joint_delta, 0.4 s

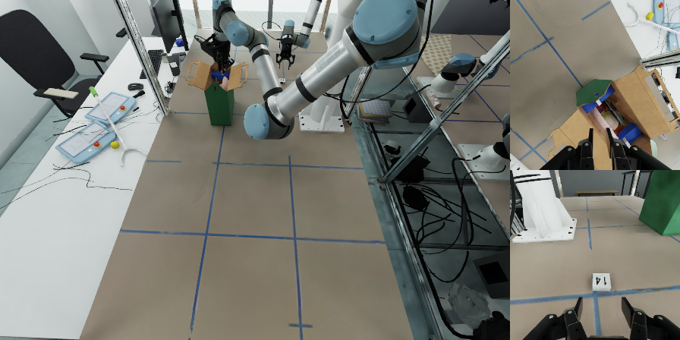R joints 17 -111 88 27 101 5, 208 -441 67, 9 76 -64, 99 -11 0, 66. L joints -52 -147 -97 -74 -124 -111, 578 71 358, 14 -15 -98, 79 -59 20, 24. Camera 388 1115 996, 1 -56 -83, -100 -3 1

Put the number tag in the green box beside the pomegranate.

R500500500500500500499 L524548421460542697501
